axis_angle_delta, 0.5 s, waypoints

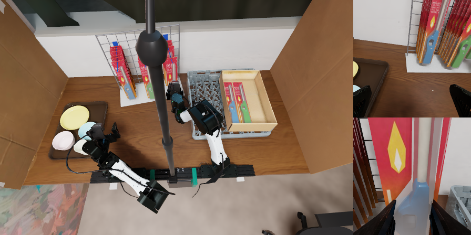R 502 -17 178, 99 10 2, 10 -99 0, 37. L 223 337 200, 99 6 -13, 7 -99 12, 91. Camera -186 -19 976, 49 -1 -87, -4 -100 -1

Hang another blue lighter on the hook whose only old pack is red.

right position: 4.5 0.9 0.0; rotation: 0.84 -0.35 0.41 1.1; gripper: 0.0
left rotation: 0.04 0.46 -0.89 0.1
